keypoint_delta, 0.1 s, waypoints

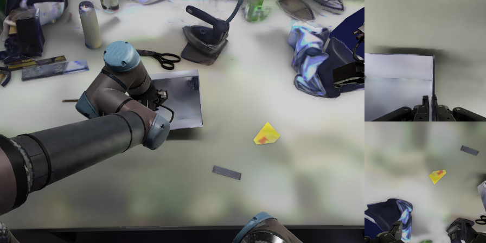R 364 431 376, 1 87 49, -100 2 0, 87. L -84 756 540, 16 96 23, -98 18 -6, 7. Camera 856, 1 84 54, 100 -2 0

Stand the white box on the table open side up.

L494499524508505436500507436
